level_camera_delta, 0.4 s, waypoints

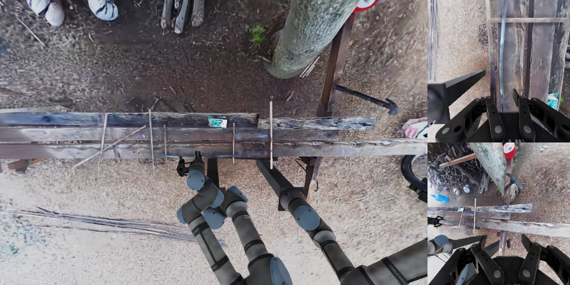R 828 747 -326, -38 87 31, 93 36 12, 88. L -74 1077 -328, -1 100 0, 0 0 100, 47. Camera 1147, 1 98 -21, 100 -1 0

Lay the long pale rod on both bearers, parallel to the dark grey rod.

R500500500500500500501 L360458565500483501499
